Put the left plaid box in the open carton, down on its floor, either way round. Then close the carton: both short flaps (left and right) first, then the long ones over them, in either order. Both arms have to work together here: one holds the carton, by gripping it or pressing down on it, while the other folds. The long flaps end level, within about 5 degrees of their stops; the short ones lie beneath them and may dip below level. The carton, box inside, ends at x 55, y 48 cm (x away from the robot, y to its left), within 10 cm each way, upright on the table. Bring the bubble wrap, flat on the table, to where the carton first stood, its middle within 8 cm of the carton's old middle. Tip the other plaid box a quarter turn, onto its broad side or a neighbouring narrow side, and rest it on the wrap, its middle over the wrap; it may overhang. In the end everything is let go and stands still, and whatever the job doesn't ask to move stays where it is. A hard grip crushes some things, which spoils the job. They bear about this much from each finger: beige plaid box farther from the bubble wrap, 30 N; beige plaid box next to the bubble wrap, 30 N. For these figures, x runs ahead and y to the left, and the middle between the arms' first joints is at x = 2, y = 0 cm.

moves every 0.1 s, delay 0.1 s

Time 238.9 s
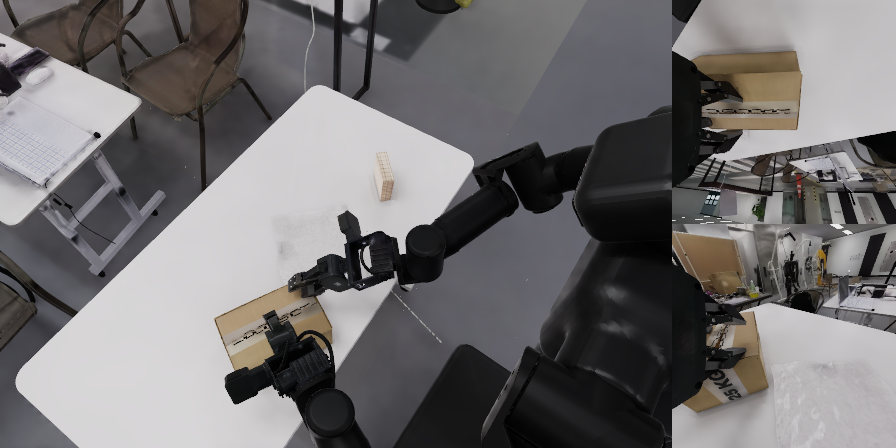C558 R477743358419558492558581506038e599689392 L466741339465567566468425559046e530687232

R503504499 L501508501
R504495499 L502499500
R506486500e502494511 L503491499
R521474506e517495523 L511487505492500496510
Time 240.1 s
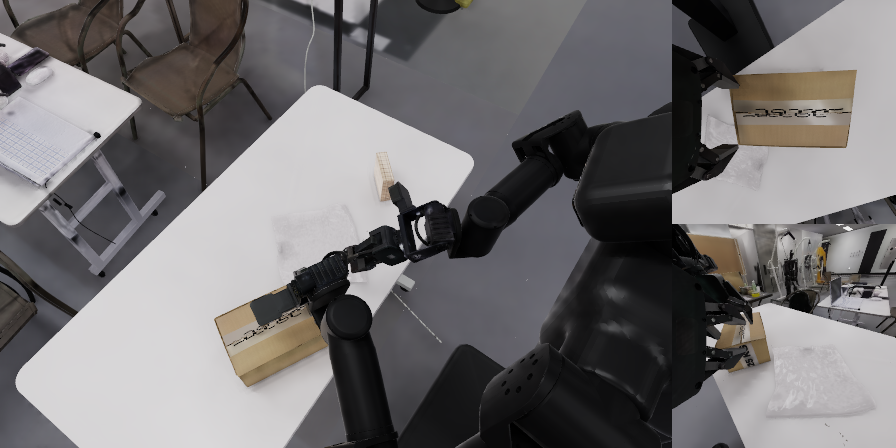C558 R505730367421560492560580507039e622685410 L486741352489597520454477586088e522695261

R497493499 L502498504e492495503
R496493499
R496495500
R498496499
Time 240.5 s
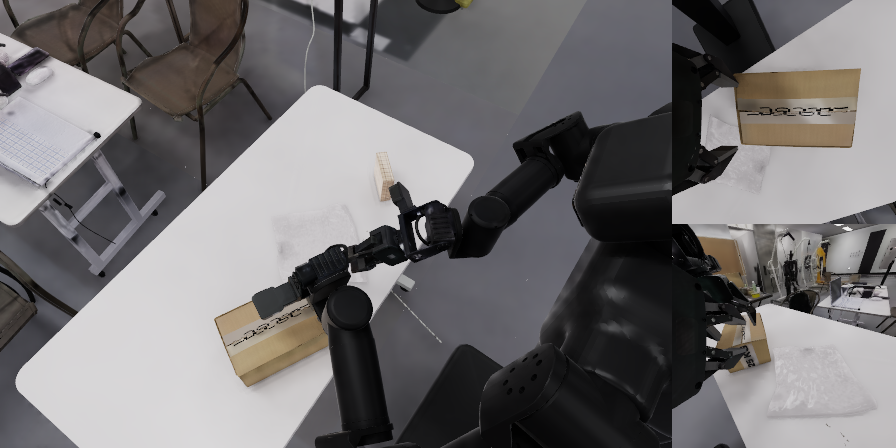C558 R505729367420560492559580506039e623685409 L487741353490598519454479586090e520694264

R499498500
hold
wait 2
R503501509502501497500 L508503502
R507503519505502494500 L517506503
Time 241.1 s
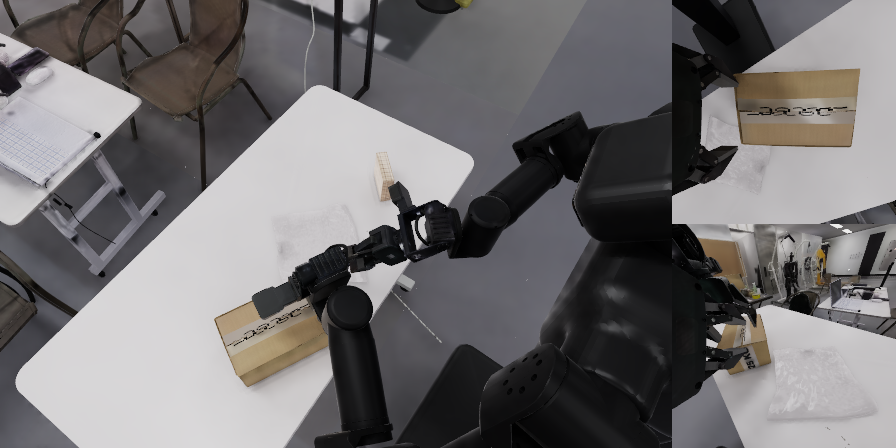C558 R505728367420560492559580507039e622685410 L487741353490598519454479586090e521694264

R515507541510503489508 L530522515
R523512556514504483508 L536536525e511508520
R525512566516505481511 L525549515e507505513
R525511567517505481507e505483515 L505552501
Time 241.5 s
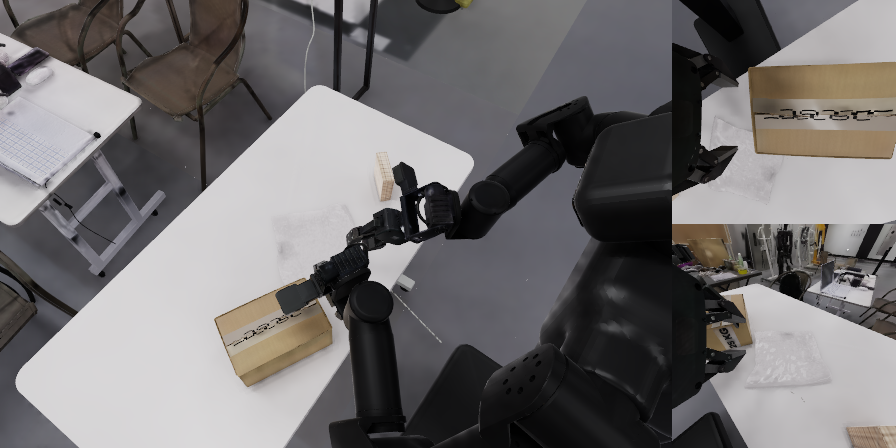C558 R513733387436576508577562516048e624678416 L498754360490598520455478586090e524696268

R526511570517505480510e504485512 L486533489
R526512569516505480507 L480512486
R525510570517505481511 L466500485500498500500
R527511569518505480507 L461499485500496500500
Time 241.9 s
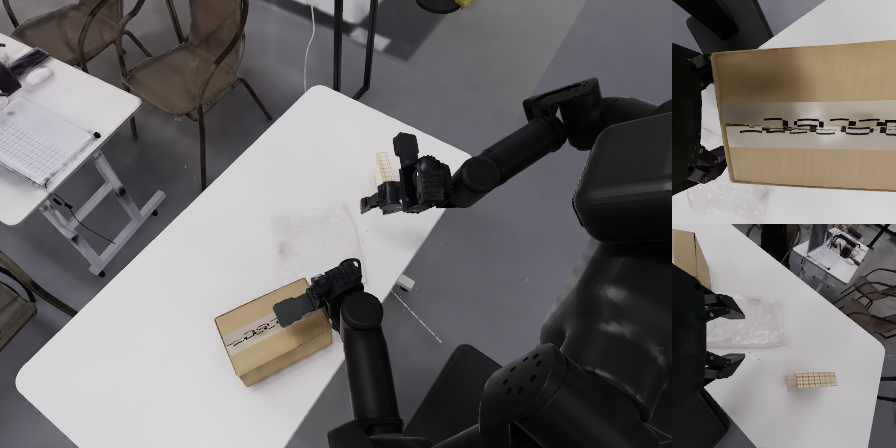C558 R524738415461587532592533522059e624672421 L491762356491598519454479586090e523695267

R527511567517505480510 L454499482499494501500
R525511565516505481507 L451499480500494501500
R518507548512504486506e493497501 L448499477500493501500
R511505530507503491500e494500499 L448499475499493501500
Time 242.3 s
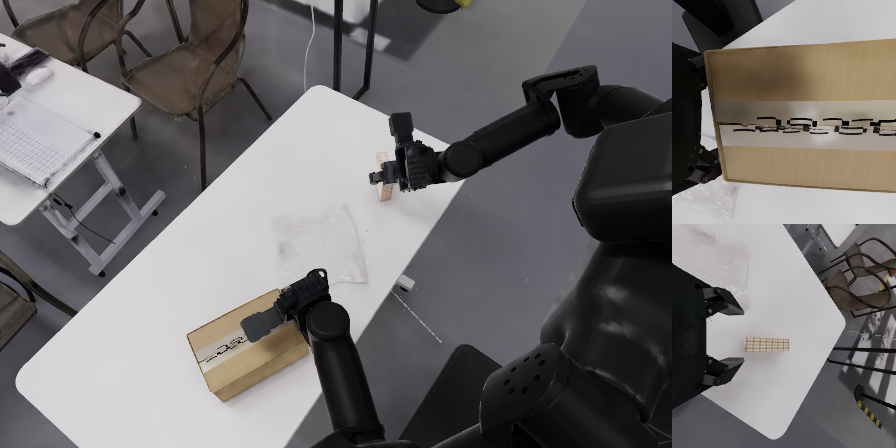C558 R533742440486584553598503520070e621668423 L473762348490598518448479583090e517692265

R505504512503502496500 L449499475500494501500
R503502504 L449498475500493501500
L450498472500493501500
L451498473500494501500
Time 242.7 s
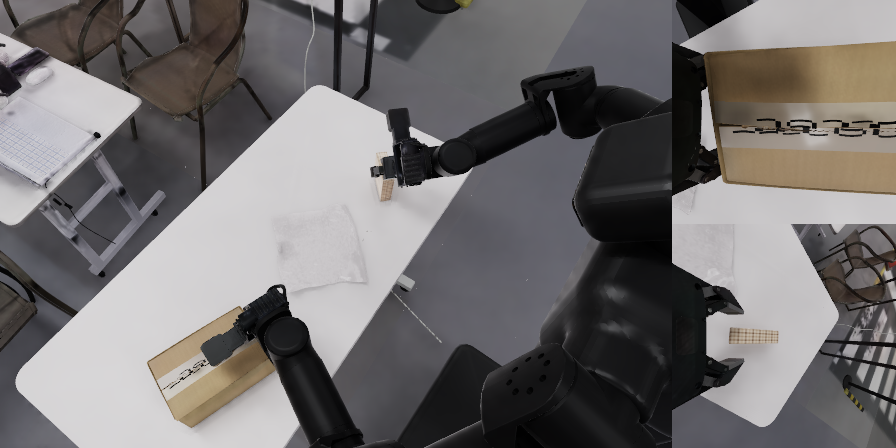C558 R534743443489583555598500519071e620668423 L457762339488598517442479579090e512688264

L452499470499493500500
L452498471500493500500
Re498494503 L463498477500495501500
Re497493504 L473498483500496501500
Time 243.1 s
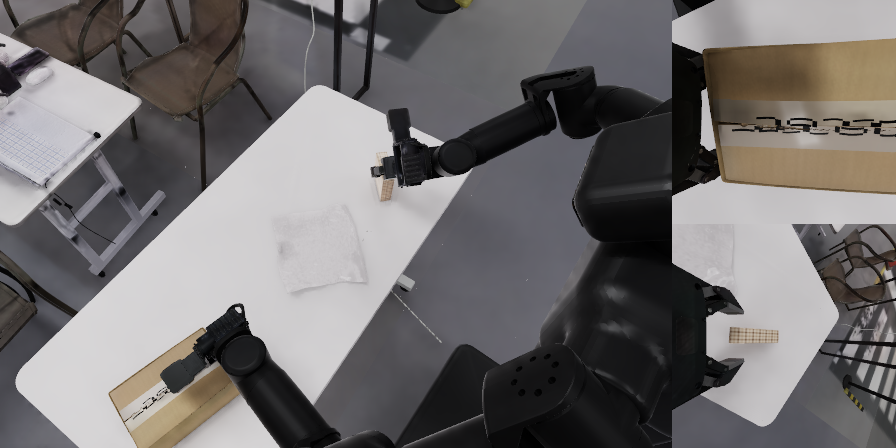C558 R535743443490583555598499518071e619668423 L437762327486598515435479573090e507683266

L495499500
L510499512500500501500
L526500531500514507495
L533501542499525513495
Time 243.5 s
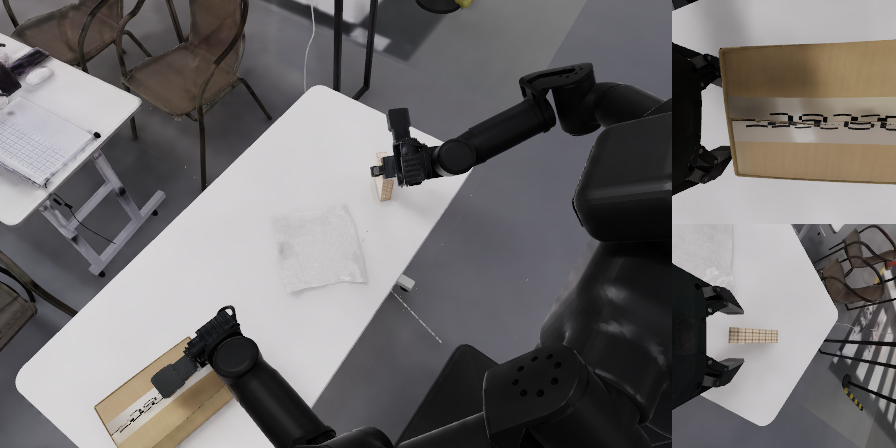C558 R535743443490583555598499519071e619666424 L438761331482597516440476576089e507682267

L537501546498530515491
L536501545498530516493
Re497493503 L535500545498530516490e509509505
Re497493503 L536501546498531516493e508508509
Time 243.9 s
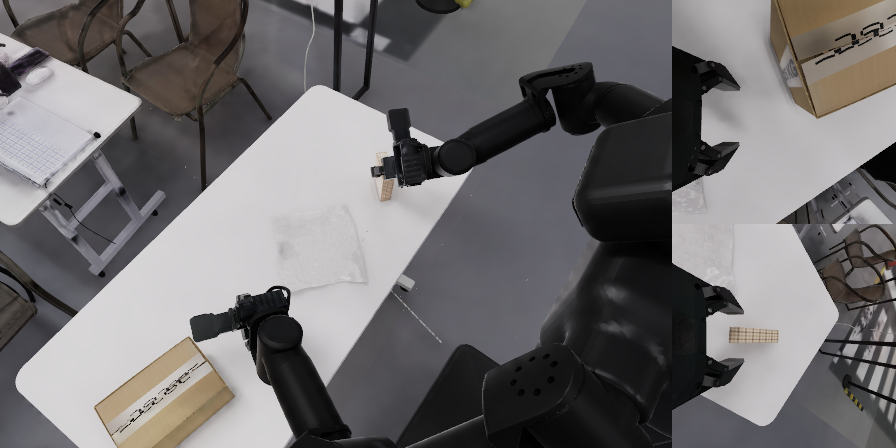C558 R535743443490583555598500518071e619666424 L451760350467591524485470594078e509685267

L538500549499530515491
L537499548499530515494
L535498550499531516490
L535498549498530516493
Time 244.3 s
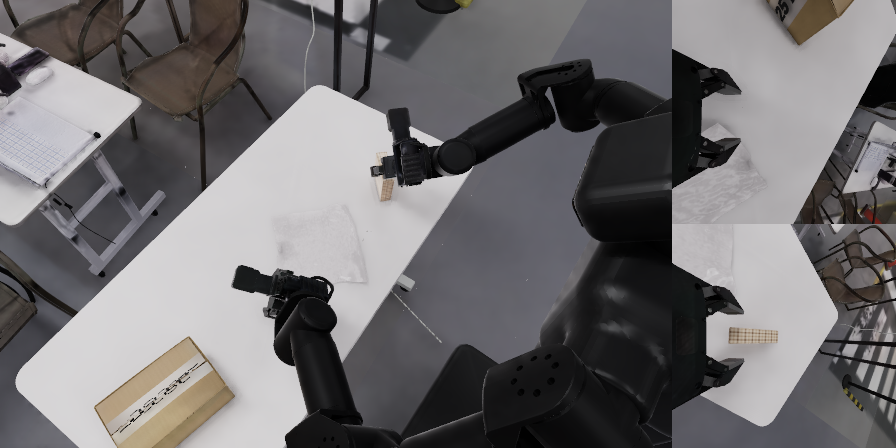C558 R534743443490583555598500519071e618665424 L463760367460584537528473592069e511686271

L536497549498530516490
L535497548499530516493
Re497493503 L533498546499529516491
Re496492503 L532498545498528516494e505498529
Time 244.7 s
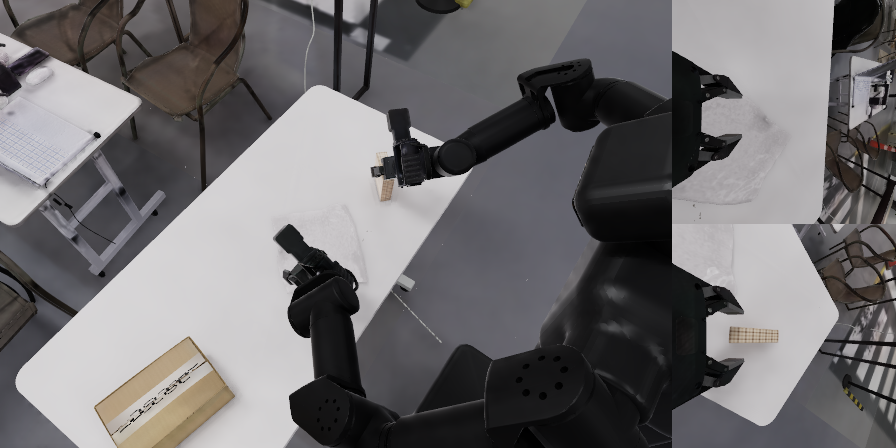C558 R535743443490583555598499519071e618664425 L477759386460575552569487571057e510685280

R499498500 L524498533498520511494e505499522
L517499522499512506500
L506500510500506503500
L503500504
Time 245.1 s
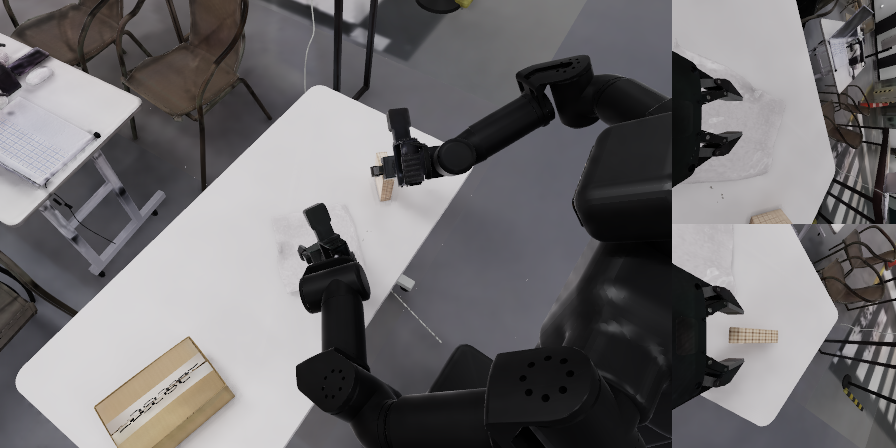C558 R535743443490583555598500519071e617663425 L486759398465571561586500550051e511685287

hold
hold
hold
hold
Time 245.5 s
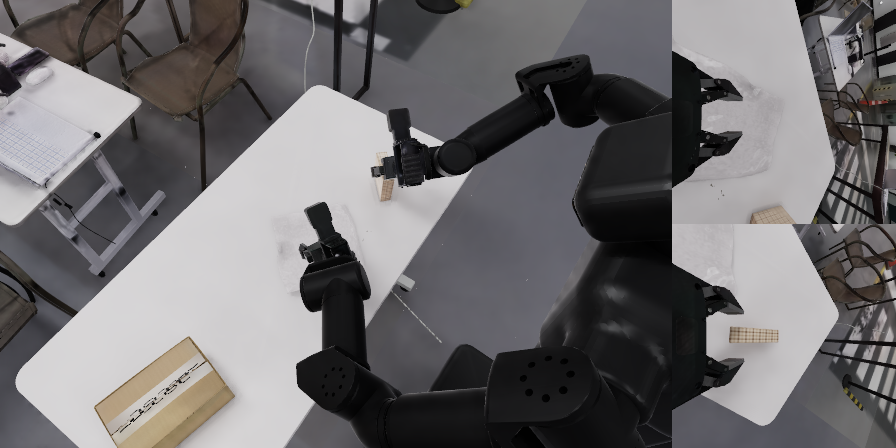C558 R535743443490583555598499519071e617663425 L486759398465571561587500550051e512685288

L500510501
L501519502
R499507503500500500495 L504525500
R499513507500501500495 L504525501
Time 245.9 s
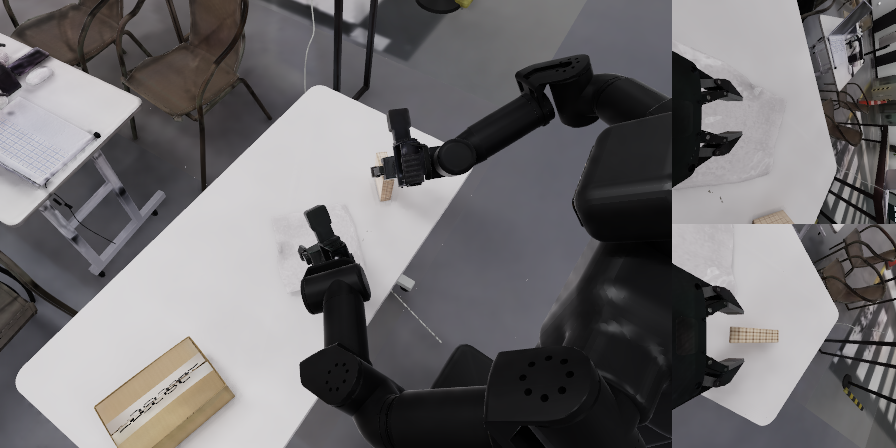C558 R534743444489583555598500519070e616663425 L485764399464570562587500550051e514686290

R501523511500502500486 L503518500
R501530513499502499488 L503512500
R502527511499502498487 L501509500
R501520508500501499492 L502509500
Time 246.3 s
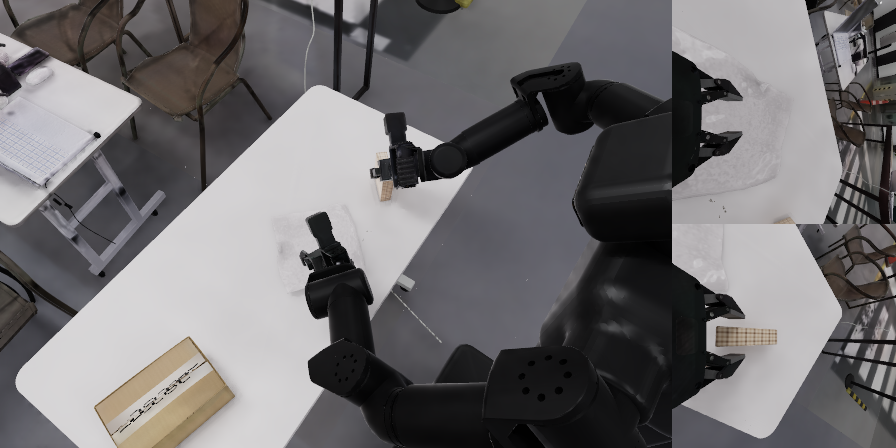C558 R533752449491583555599500516054e614666423 L485769399464570562587500550051e516687293

R501512503500500499464 L499508491
R503507500500500499467 L497507483
R502503500500500500478 L489507466
R502502500500500500492 L482507454
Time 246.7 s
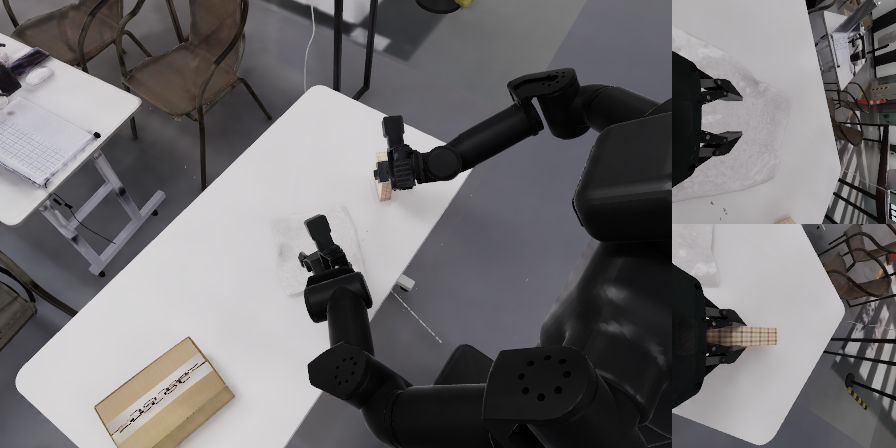C558 R533755449491583555599500516024e613667422 L484769395465569563587499549051e515687288

R500494496498498502494 L476507445
R498486493496495506494 L476507441
R487474479492489513494 L475507439
R477466465489485518504 L476508440
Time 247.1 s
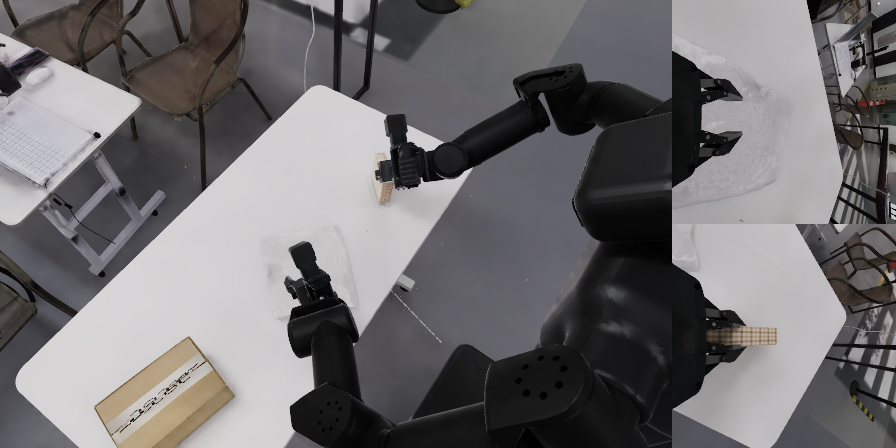C558 R531751446482585550597508522023e616666424 L476769378465569563587499549051e510685274

R470472452488484519500 L476507440
R467483446489485518500 L476507439
R468495439490487515500 L476508439e502492461
R468500438491488514500e497522487 L477508440e504492463
